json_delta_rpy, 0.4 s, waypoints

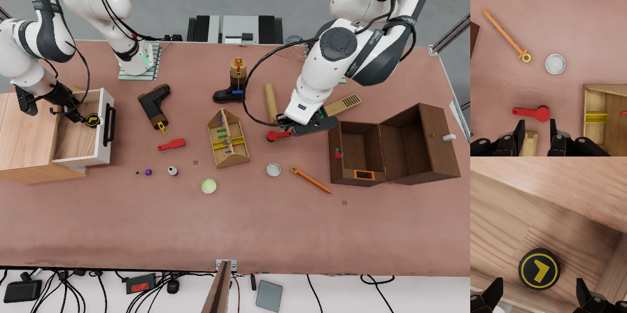R 405 -600 197, 0 0 -100, -87 -49 0, 88. L 500 222 286, 0 0 -100, 25 -97 0, 33. Camera 836 32 936, -32 -1 -95, -2 100 0

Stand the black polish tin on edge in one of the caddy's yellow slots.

{"right": {"position": {"x": -0.6, "y": 5.1, "z": -27.7}, "rotation": {"roll": -0.4, "pitch": -0.1, "yaw": 0.3}, "grip": 1.00}, "left": {"position": {"x": -0.7, "y": -0.3, "z": -0.1}, "rotation": {"roll": -0.2, "pitch": 0.1, "yaw": -0.4}}}
